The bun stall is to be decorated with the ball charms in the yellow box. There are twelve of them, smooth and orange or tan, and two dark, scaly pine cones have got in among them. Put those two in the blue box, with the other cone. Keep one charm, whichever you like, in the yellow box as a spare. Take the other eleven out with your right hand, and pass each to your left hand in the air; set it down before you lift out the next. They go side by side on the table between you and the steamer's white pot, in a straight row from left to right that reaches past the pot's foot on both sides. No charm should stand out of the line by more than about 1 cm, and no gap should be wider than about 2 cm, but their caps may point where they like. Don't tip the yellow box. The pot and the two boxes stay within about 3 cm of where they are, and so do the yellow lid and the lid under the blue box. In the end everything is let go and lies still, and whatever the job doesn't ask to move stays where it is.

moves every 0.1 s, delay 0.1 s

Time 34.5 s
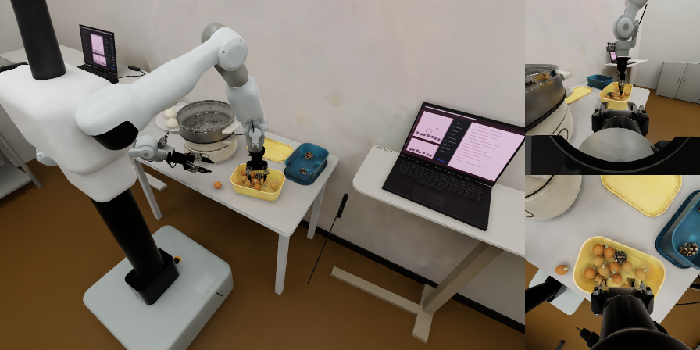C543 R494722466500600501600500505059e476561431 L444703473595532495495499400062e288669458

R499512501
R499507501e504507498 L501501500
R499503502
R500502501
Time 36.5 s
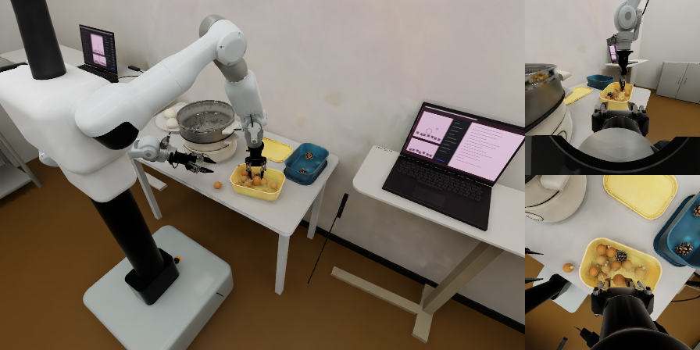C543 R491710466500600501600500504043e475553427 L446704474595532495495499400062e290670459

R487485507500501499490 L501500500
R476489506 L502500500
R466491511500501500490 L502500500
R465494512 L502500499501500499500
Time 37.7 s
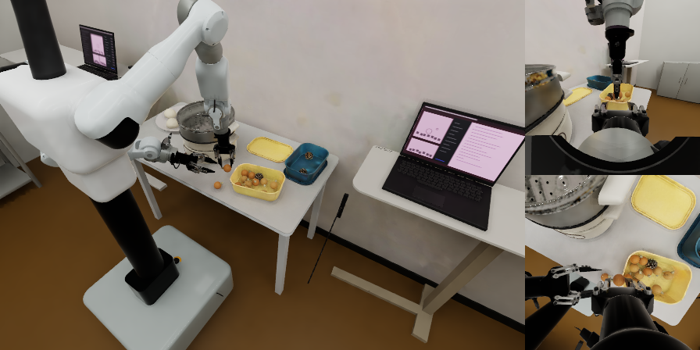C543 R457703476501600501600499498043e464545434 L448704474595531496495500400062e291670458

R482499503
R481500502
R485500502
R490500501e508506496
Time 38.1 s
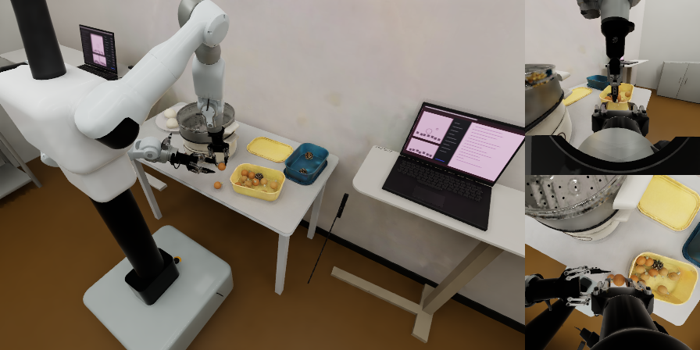C543 R451703477501600501600499496043e465546434 L448704474595531496495500400062e291670458

R492500500e511508494 L501500500
R490501500 L502500500
R490500499
R491500500 L501501500
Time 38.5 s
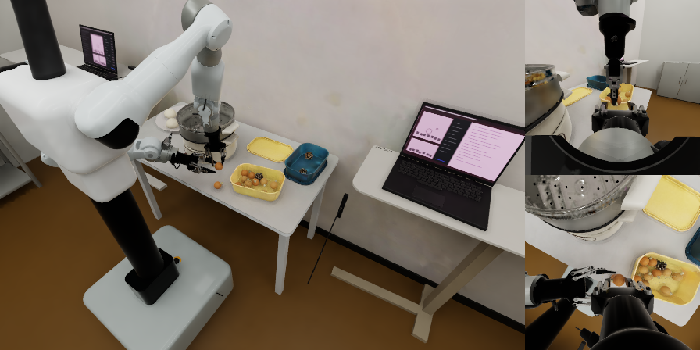C543 R448703477501600501600499496043e467548434 L448704474595531496495500400062e291670459

R491500500e506505498 L501501501
R493500501e508507496 L501501501
R494500499 L501500500
R498500499
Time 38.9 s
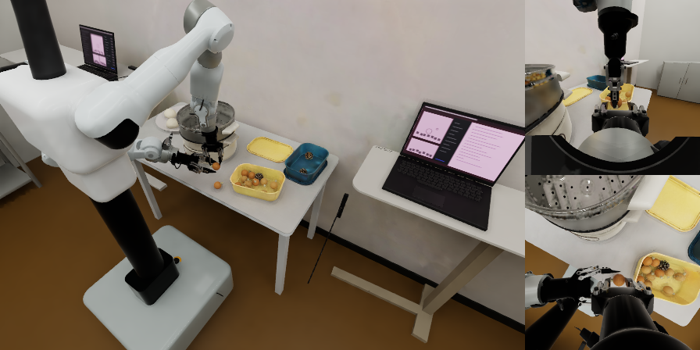C543 R446703477501600501600499496043e468549433 L449704474595531496495500400062e292670459

hold
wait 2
L501497502500500500494
L502495505500500500494
L502494504500500500495
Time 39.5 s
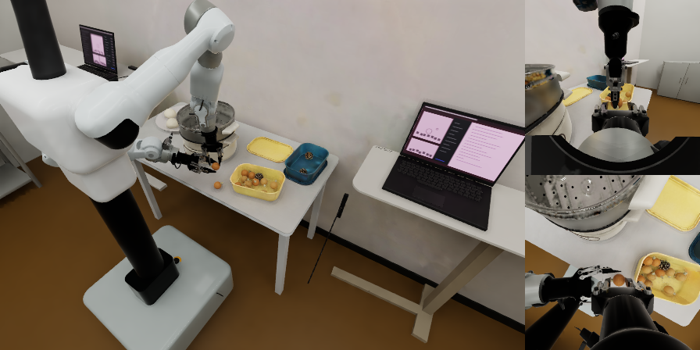C543 R446703477501600501600499496043e468549433 L449704475595532496495500400057e292670459

L501496503
L500498501500500500467
Re504503498 L500499500500500500467
Re504503498 L500499500500500500478
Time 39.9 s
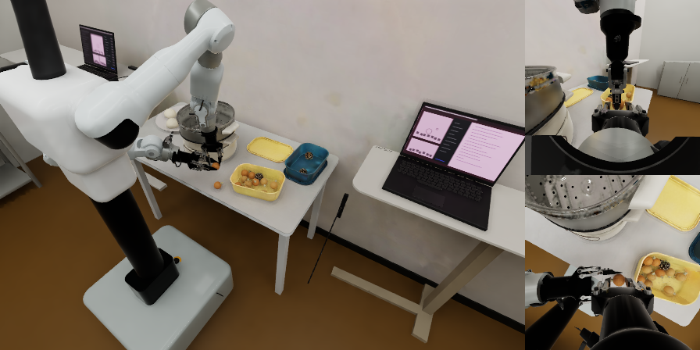C543 R446703477501600501600499497043e468549433 L449703475595532496495501400036e292670459

L500499501500500500488
L500499501500500500488
L500499500500500500488
R500500500500500500514
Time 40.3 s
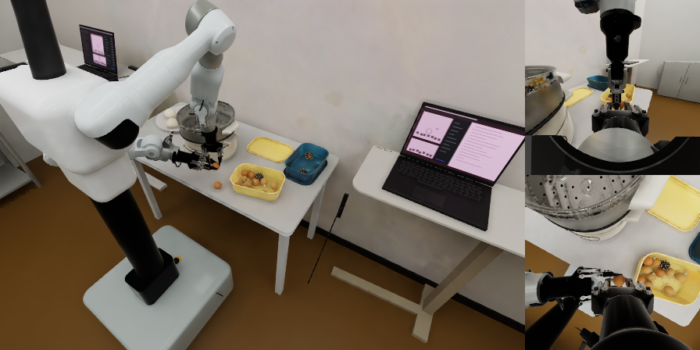C543 R446703477501600501600499496043e469550433 L449703475595532496495501400036e292670459

R500500500500500500509
R500497500500500500506 L500501501
R500493500 L500504500
R505489501500502500500 L499508500
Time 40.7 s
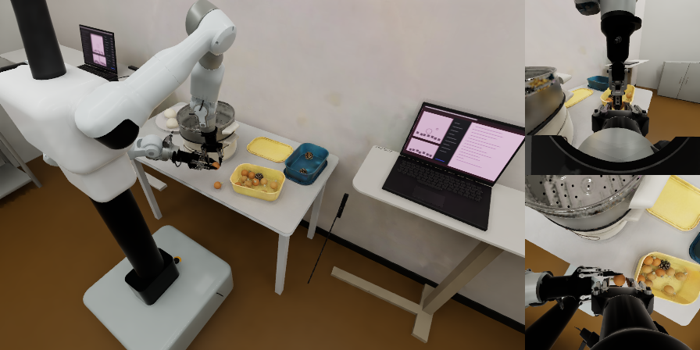C543 R445702476500600501600500497051e469549432 L449703475595532496495501400036e292670460

R510488502500504500500 L499511499
R520493503501507499500 L497515499500502500490
R527497502501510499500 L495518498500504500490
R533502501501512500500 L492521499500505501490
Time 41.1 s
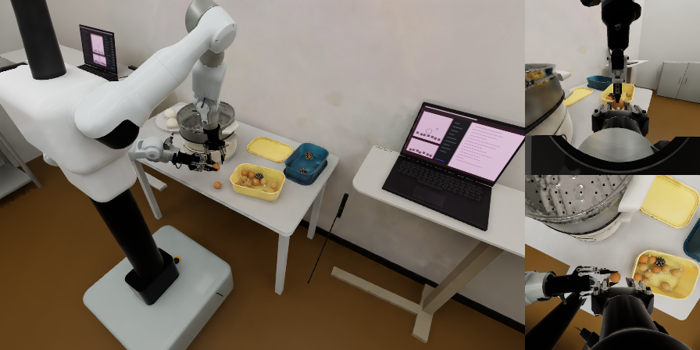C543 R451700476500600500599500488051e470548429 L449707476595530493493501400036e292670461

R536506501501513500500 L490521498499507501490
R537508499500513500500 L488520498500508501490
R536509498500513500500 L487520500500508501490
R537509499500513499500 L489521499500507501490
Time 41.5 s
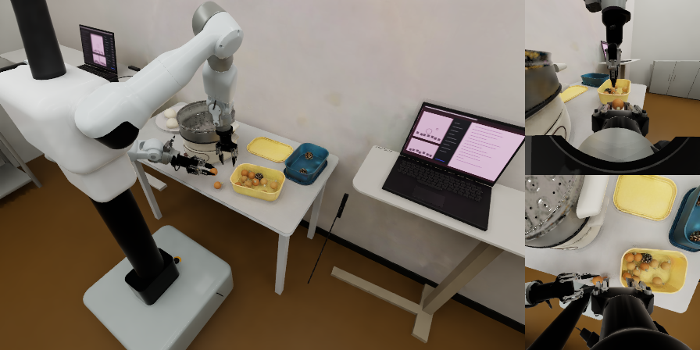C543 R465702476500600501596500471051e475551425 L445713475594530483482500402036e292669465

R537510499500514499500 L490522499500506501490
R536509499500513500500e514515488 L492523498500505501490
R534508498500512500500e515516487 L494522499500503501490
R522506500501509500500 L496516499
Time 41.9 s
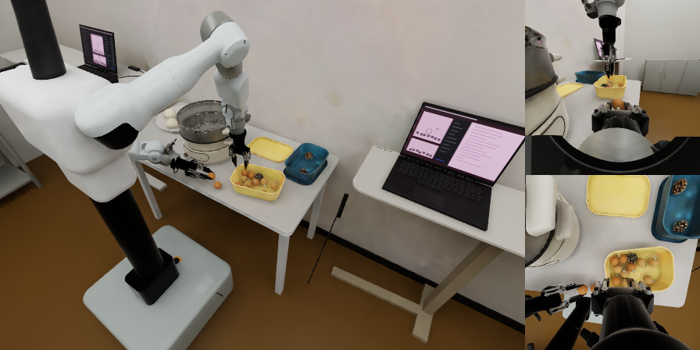C543 R478706475501600500589499454051e478555422 L442720475593530477476501403036e292668467

R517505500501507500500 L499512498
R517504501500506500500 L500511498
R519504500500506500500 L499511497
R515503500500505500500e509511490 L498510497
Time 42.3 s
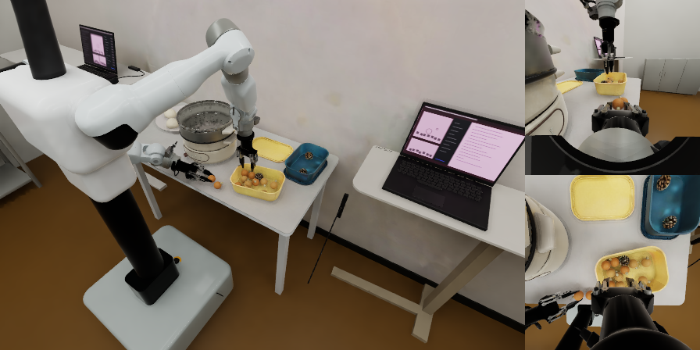C543 R484708476501600501585500447051e481559420 L442724475592531477476501403036e293669468

R510502499500504500500e509510489 L499507498
R506502501501503500500 L499507498
R507502501501503500500 L500506498
R508502501500503500500 L499507497
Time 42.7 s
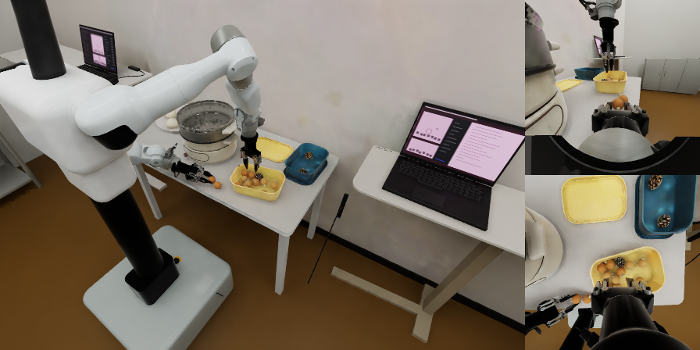C543 R488709475501600501582500443051e483562418 L441726475592531477476500403036e294669467

R509502501500503500500 L499507497
R509502500500503500500e507509491 L499507497
R507501500e508509490 L500506497
R503501501 L500504498
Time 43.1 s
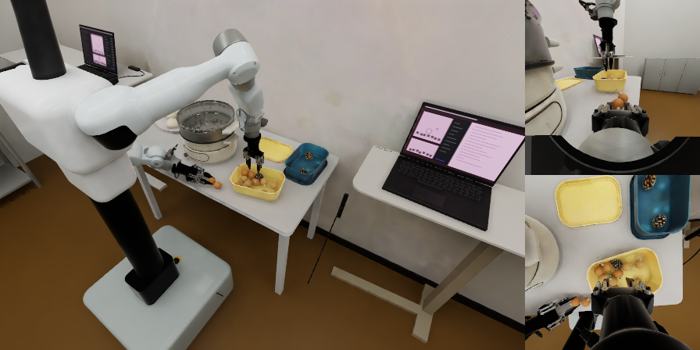C543 R491709475501600500580500440051e484563416 L442727475592530477476501403036e294669467

L499504498
L499503498
L499503498
L499503498
L498503498
L498503498
L499503498
L499503498
R502513500 L499503499500501501514
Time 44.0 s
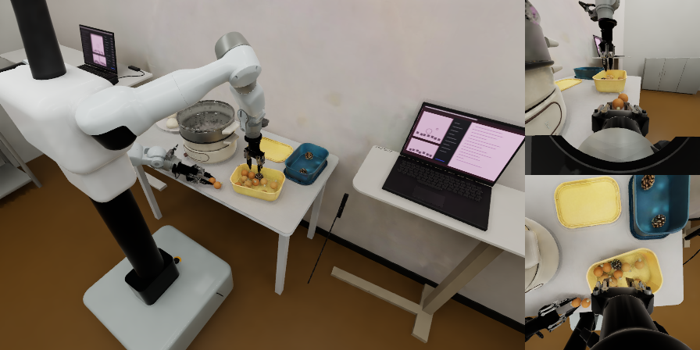C543 R491709475501600501580500440051e485566416 L442727475592530477475501403036e295669467

R505526501 L498503499500501501508
R502531499 L499502500500500501519
R499530499e505527502 L501497502500499499514
R498524500e506525498 L501495501500499499510
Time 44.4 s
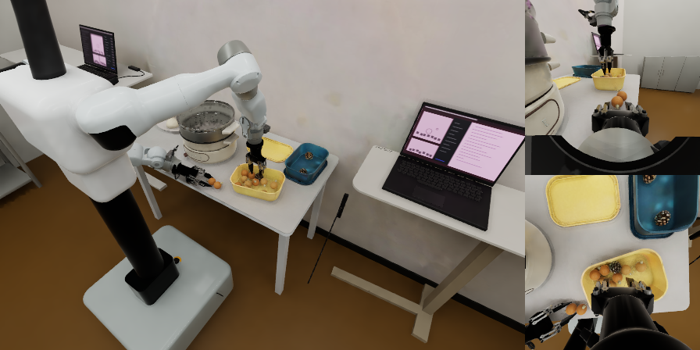C543 R493719476501600501580499440051e486572418 L441729474592532476475501403055e295669467

R498520499 L500496501
R499513499 L499496500
R499508500 L497496500
R499504501 L497494500
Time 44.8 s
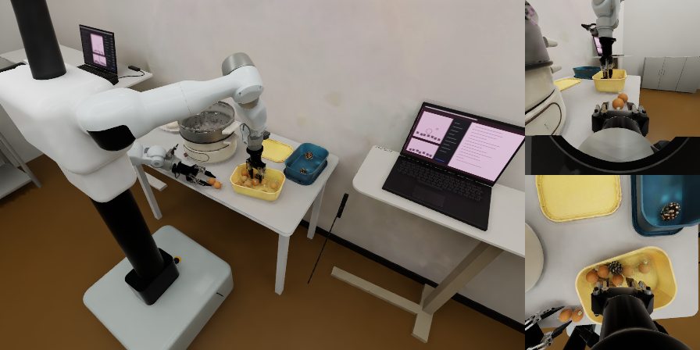C543 R492725475501600500580500440051e487578418 L442726475592531476475501403057e294669468

R499502501e503506495 L497494499
Re503506494 L496492498
R499502500 L496490498
R499502499500500500493 L496488499
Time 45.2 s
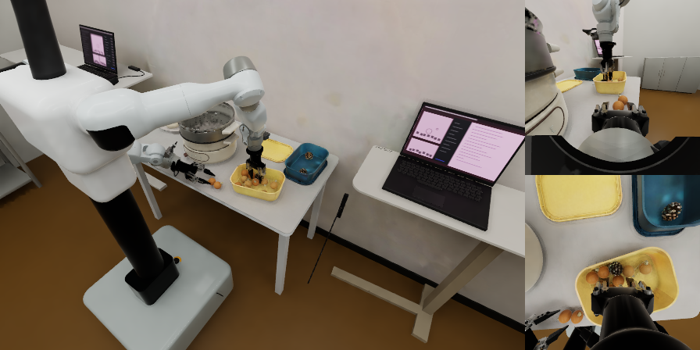C543 R492726475501600501580500440051e488579417 L441723475592531477475501403057e292668468

R499501500500500500493 L496486499
R499501500500500500475 L495485499
R499501500500500500478 L495485498
R499501500500500500485 L496484498499498500500
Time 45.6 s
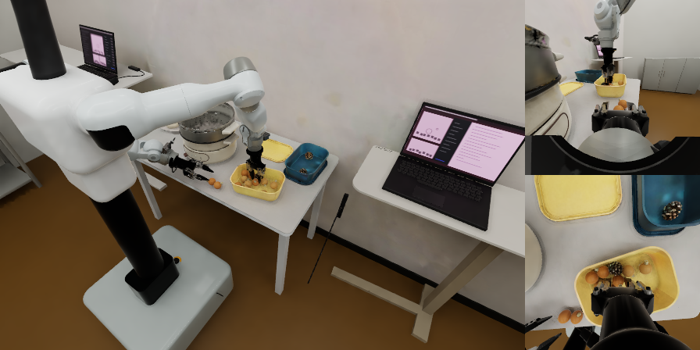C543 R492726475501600501580500440035e488580417 L439717476592531477475501403057e289667468

R499501500500500500490 L496484497499497500500
R499495500500500500490e503501493 L496483497499496500500
R500489500500500500490e504498490 L496483498499496500500
R500476501 L497483497499496499500
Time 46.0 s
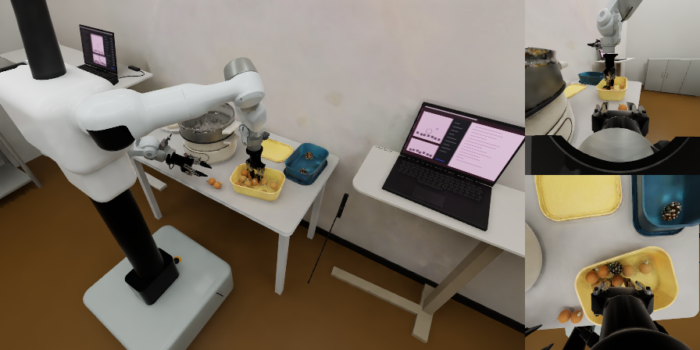C543 R492725475501600500580499440035e488579415 L438711476593532481480501402057e286666467

R501465501 L498484497500495499500
R501471504 L498490497499497500500
R498472503501498500490 L499491497499497500506
R493468500500496500490 L499490499499495500506
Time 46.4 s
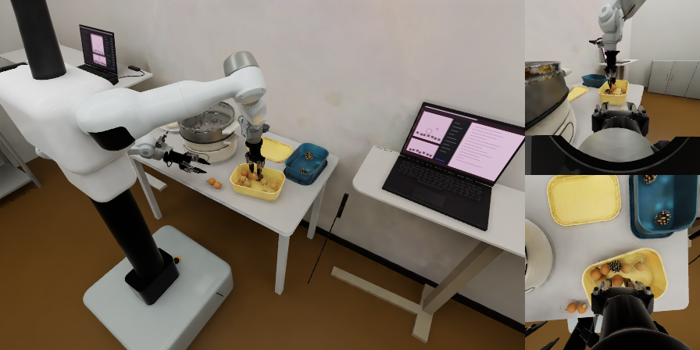C543 R491714475501600500581499441035e489574411 L438706476594531487486501401059e284666465

R495475502e501488487 L499493496499497500500
R488484503501494500490e501492492 L502493496500497500500
R478488501501490500490 L503493498500496500500
R469489502500487500490 L505492496499496500500
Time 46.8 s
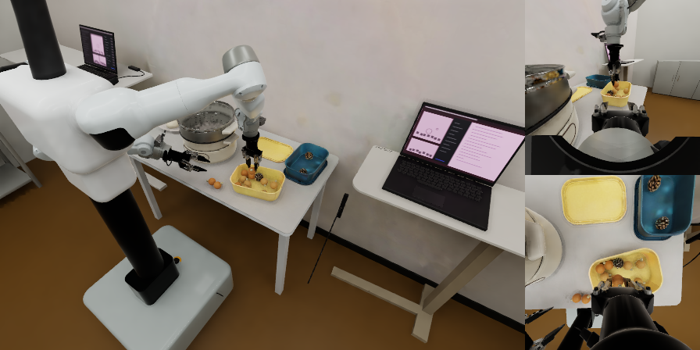C543 R486707475501600501586499448035e489569408 L439703476595531492491501400063e283666462

R466492503500485500490 L505495497499496500500
R464495503500483500490 L507496497
R463496503500483500490 L507500496499498500500
R464495503500484500490e488483519 L509502497
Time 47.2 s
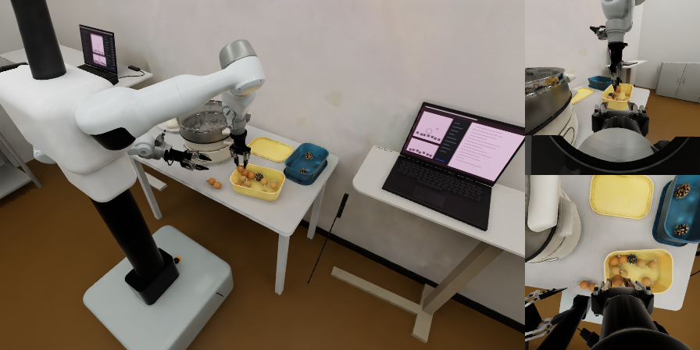C543 R472705476501600501595499468035e487566411 L442701476595531496495501400063e285667460

R464495503500484500490e485480523 L510503497
R468495502500484499490 L510503500
R469496501500486500490 L510502502
R479497501500492500490e485484519 L507501502
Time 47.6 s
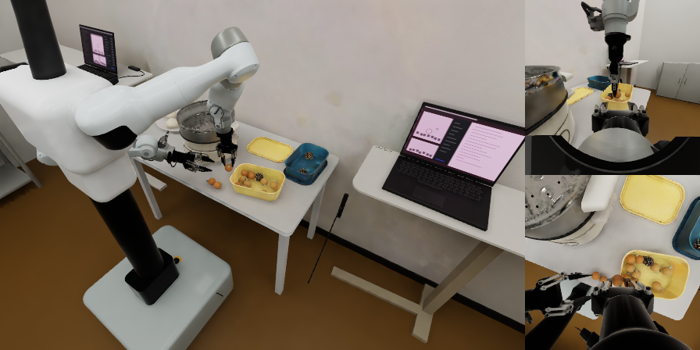C543 R458704476500600501599500489035e483561418 L445702474595531496495500400063e288669459

R483498502500495500490e482481522 L505501501
R487497501499495498490 L505500502
R485498500499496499490 L505500501
R487498501 L505499501
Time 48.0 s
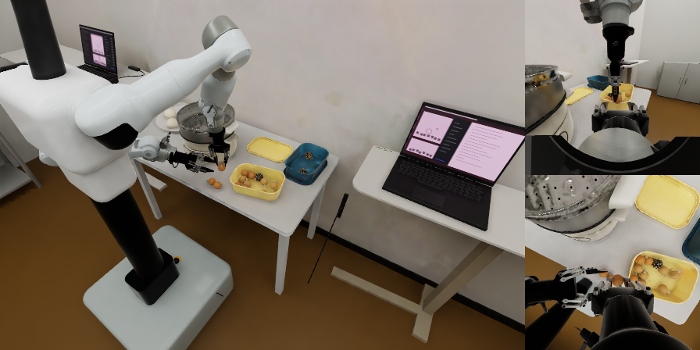C543 R452703476500600501600500494035e478557424 L447703474595531496495500400063e290670459

R492498501501498500490e485486513 L503499501
R493499501e483484515 L503499502
R497498499 L503500502
R494498500 L504500501
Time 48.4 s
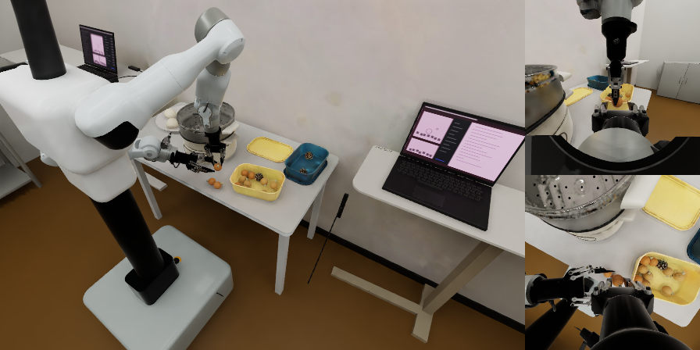C543 R448703477500600501600500496035e474554428 L448703474595531496495500400063e291670459

R494499501 L504499501
R493499502e490494509 L504499501
R495499501e490493509 L504499502
L503499501
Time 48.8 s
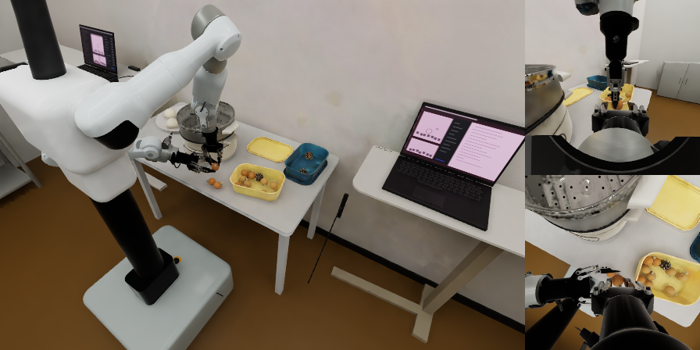C543 R445703477500600501600500496035e472552430 L449704474595531496495500400063e292670459

R501498500 L502499502
L501499501
L501498501
L501498501
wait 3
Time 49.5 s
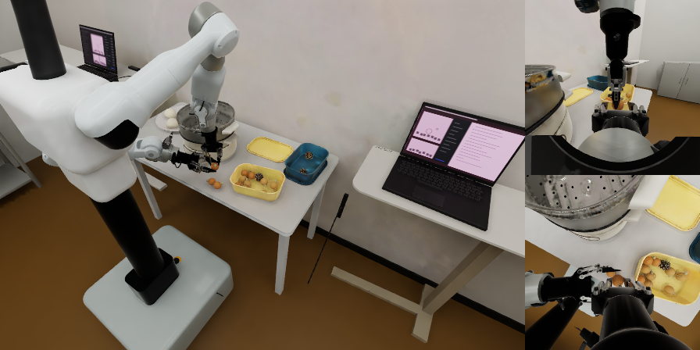C543 R445703477500600501600500496035e471551431 L449703475595531496495500400063e292670459

hold
L500500500500500500461
L500500500500500500461
L500500500500500500471
L500500500500500500489
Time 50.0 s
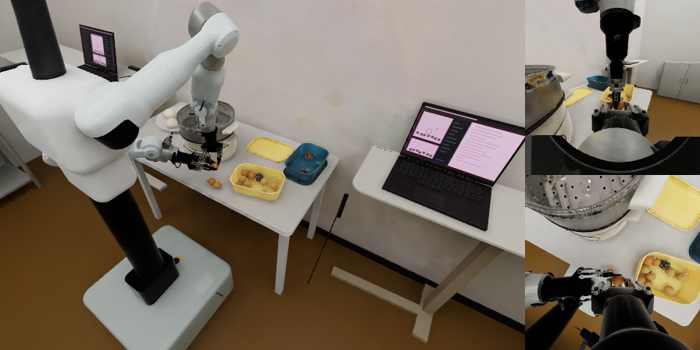C543 R445703477500600501600500496035e471551431 L449703475595531496496500400036e292670459

L500500500500500500489
L500500500500500500489
R500500501500500500514
R500500501500500500511
R500497500500500500507 L500503500
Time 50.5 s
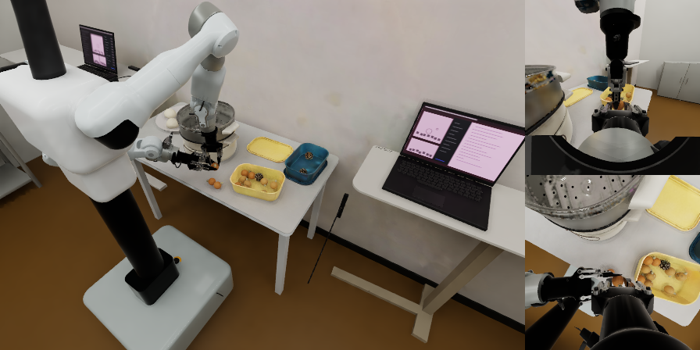C543 R445703477500600501600500496044e471551431 L449703475595531496496500400036e292670459

R500494500 L500506500
R504491500 L498512501
R508490499 L496516501500501500490
R517494498500501500500 L490519503500504501490
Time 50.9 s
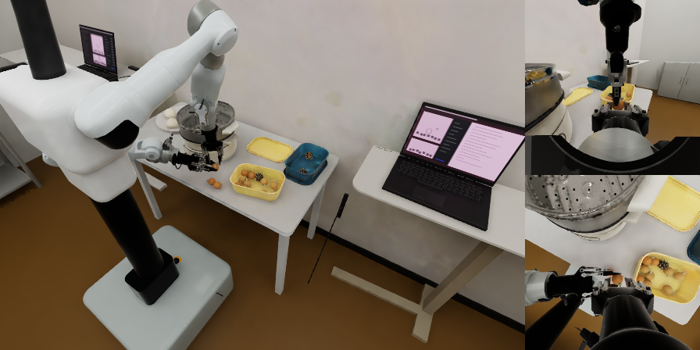C543 R447700477500600501600500496044e471549430 L449706475595530496495500400036e291670460

R523499497500502500500e501495494 L484521505500505501490
R530505497500503500500e501498496 L479517510500506501490
R535508497500503499500 L475514510500508501490
R536510496500503499500 L474511514501508500490
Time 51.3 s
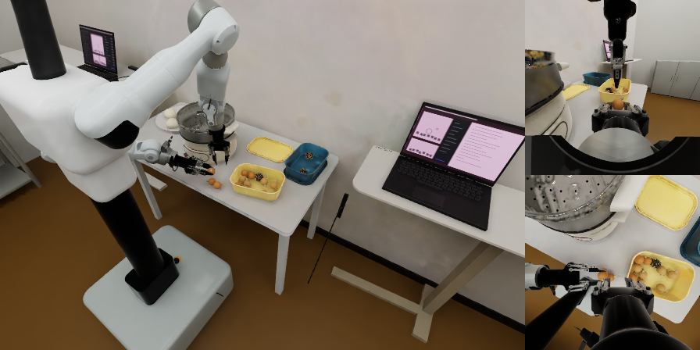C543 R457701476500600502600500494044e472549427 L441712476594531486485500401036e288668464

R534512494499503500500 L475512513501507500490
R533513493499503500500e501504502 L480517510500506501490
R531512495500503500500e497502506 L485518508500504501490
R522507495 L491513506
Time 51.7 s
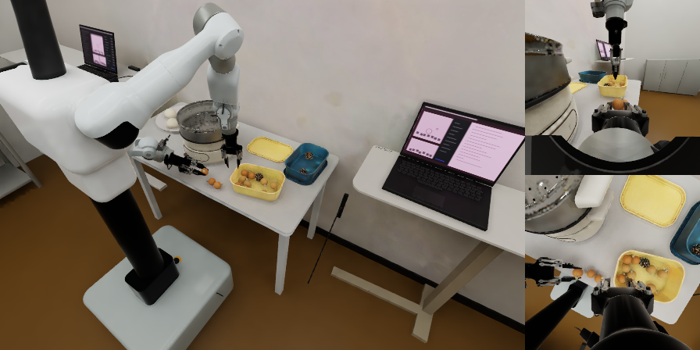C543 R470705474500600502600500490044e474550426 L433717480592531477476501403036e285665469

R517506497 L495514503
R515507497500501500500e496501507 L497514501
R517507496e494500509 L497514500499501501490
R515505496499501499500 L498512500
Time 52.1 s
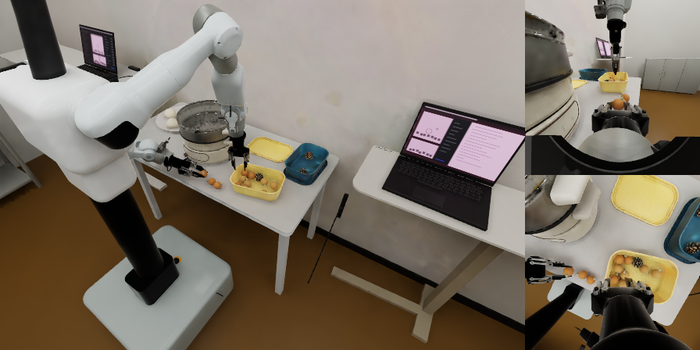C543 R476707473500600502599500489044e473551428 L432722480592531477475500403036e286665470

R509503498 L499507501
R506504498 L499507499
R506504498e495500508 L499507499
R508504497e494500509 L499508499
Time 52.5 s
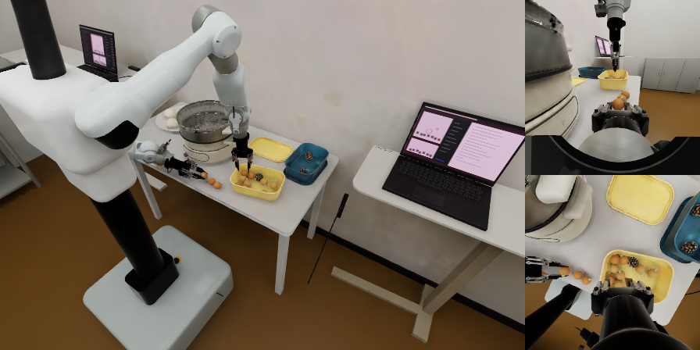C543 R479708473500600502599500488044e472551429 L432725481592531477476500403036e287666470

R509503497499501499500 L499508499
R508503498 L499508499
R505503499 L499506500
R502503498 L499503500
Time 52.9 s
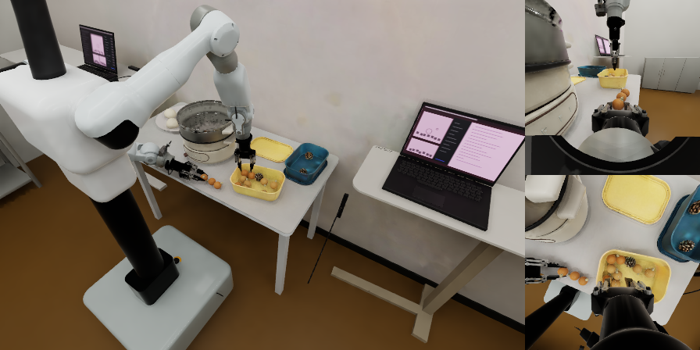C543 R482709473501600502599499488044e471551431 L432727481592532477476500403036e287666469

R501502498
R500502498
R500502498
R500502498
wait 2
